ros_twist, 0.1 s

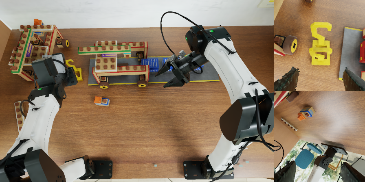R 332 -56 205, -21 72 -65, -57 -64 -52, 53. L 389 347 153, 69 15 -71, 21 -98 0, 53. Camera 60 36 785, 36 1 -93, 0 -100 -1

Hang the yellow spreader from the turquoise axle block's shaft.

right_twist: {linear: {x: 0.000, y: 0.000, z: 0.000}, angular: {x: 0.00, y: 0.00, z: 0.00}}
right_gripper: {position: 0.053}
left_twist: {linear: {x: 0.000, y: 0.000, z: 0.000}, angular: {x: 0.00, y: 0.00, z: 0.00}}
left_gripper: {position: 0.053}
